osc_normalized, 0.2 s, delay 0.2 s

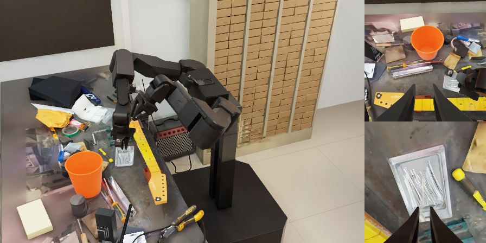R 529 54 63, 1 0 -100, 90 -44 1, 14. L 506 228 338, 70 1 -71, 2 -100 0, 24. Base. Camera 772 1608 1267, -26 -78 -56, -95 32 0

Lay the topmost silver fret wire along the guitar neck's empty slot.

[-0.007, 0.010, -0.034, 0.011, 0.019, 0.010, 0.71, 0.000, 0.000, 0.000, 0.000, 0.000, 0.000, 0.52, 0.000, 0.000, 0.000]
